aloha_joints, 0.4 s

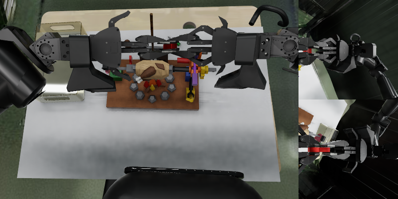R joints -90 -65 98 -123 -51 -7 23, 403 -11 325, 16 95 -26, 85 0 53, 10. L joints -52 63 -51 -126 47 6 -37, 387 11 349, 9 -98 -18, -85 2 -52, 9. Camera 137 8 821, 29 6 -96, 1 -100 -6
[-0.900, 1.091, -0.889, -2.207, 0.814, 0.100, -0.641, 0.09, -1.577, -1.140, 1.715, -2.140, -0.895, -0.119, 0.403, 0.09]

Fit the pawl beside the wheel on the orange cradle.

[-0.901, 1.091, -0.890, -2.207, 0.814, 0.100, -0.640, 0.00, -1.576, -1.139, 1.715, -2.139, -0.895, -0.119, 0.403, 0.27]
